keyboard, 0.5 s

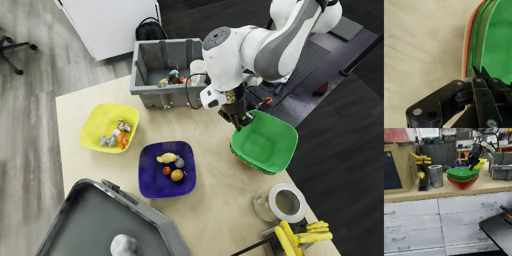R 170 590 293, 33 92 -21, 77 -39 -50, 3. Camera 703, 0 90 44, 100 0 0

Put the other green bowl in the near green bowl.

> z35
